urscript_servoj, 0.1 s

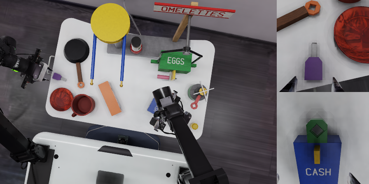R joints 29 99 54 -43 1 139, 251 -170 69, 2 0 -100, -94 34 -2, 78. L joints 24 130 85 -71 32 134, 321 344 54, -15 -63 -76, -98 21 1, 42. Camera 262 -67 999, 5 1 -100, 16 -99 0
servoj([0.5077, 1.7247, 0.9398, -0.7540, 0.0211, 2.4176]) # right
rq_move(30) # right
servoj([0.4139, 2.2606, 1.4862, -1.2342, 0.5602, 2.3307]) # left
rq_move(134) # left

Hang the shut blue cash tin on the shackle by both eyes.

servoj([0.5081, 1.7334, 0.9462, -0.7720, 0.0130, 2.4213]) # right
rq_move(28) # right
rq_move(132) # left
